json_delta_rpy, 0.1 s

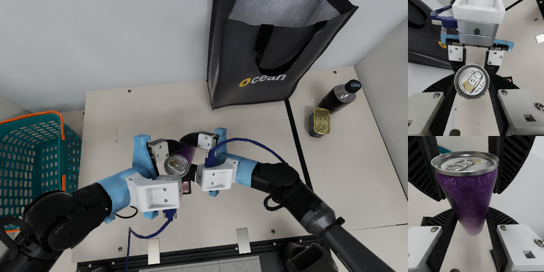R 303 -3 202, 44 82 -37, 81 -19 56, 55. L 270 9 253, 40 -60 -69, -84 6 -54, 55. Camera 167 -40 716, 32 -3 -95, -11 -99 -1

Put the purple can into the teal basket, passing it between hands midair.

{"right": {"position": {"x": 0.2, "y": 0.0, "z": -0.4}, "grip": 0.15}, "left": {"grip": 0.15}}
